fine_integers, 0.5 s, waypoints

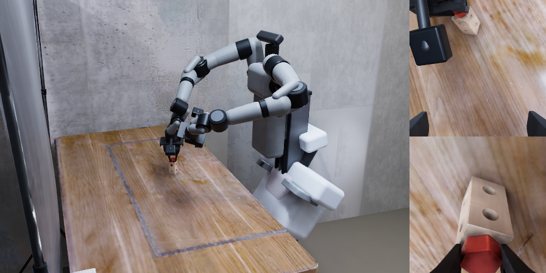R 430 -46 77, -7 -13 -99, 94 -35 -2, 24. L 426 163 224, -5 -71 -70, -89 35 -30, 61. Camera 919 1696 836, -32 -88 -34, -94 34 0
43019,-4582,7660,25187,17506,-2001,2417,42557,16270,22378,13023,-21949,8827,6109

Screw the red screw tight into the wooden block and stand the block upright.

42746,-4521,7544,25262,17530,-2142,4758,42557,16273,22371,13028,-21954,8832,6176
